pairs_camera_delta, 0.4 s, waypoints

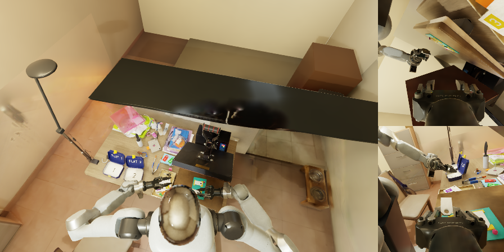R 56 457 1261, -91 13 40, 22 -66 72, 29. L -131 384 1281, 98 -17 10, -16 -41 90, 54. Camera 1455, 1 -56 -83

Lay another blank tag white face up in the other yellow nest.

R: position x=+24 y=+7 z=+28 rotation rx=+10.2 ry=+7.9 rz=-8.9 grip=-11 | L: position x=-41 y=-38 z=+24 rotation rx=+0.3 ry=-10.7 rz=-4.6 grip=+1
